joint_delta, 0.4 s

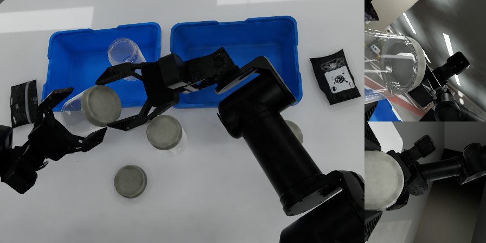R joints -27 -20 39 -68 -17 -27 74, 373 82 248, -26 96 -10, 92 27 28, 81. L joints -40 47 -91 -61 -21 -59 53, 390 98 226, 51 -82 25, -50 -52 -69, 97. Camera 148 -190 841, 30 17 -94, 3 -99 -16

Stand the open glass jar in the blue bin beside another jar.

R544383497231622707357459 L561543514272660777447503
